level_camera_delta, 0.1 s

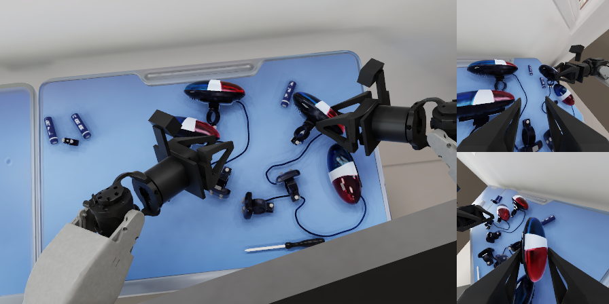R 173 908 349, -79 54 28, 56 46 69, 47. L -16 885 295, 71 34 62, 68 -56 -48, 42. Camera 964, 0 95 30, 100 0 0

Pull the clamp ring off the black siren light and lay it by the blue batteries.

R486489503500501505454 L532499505498505493501
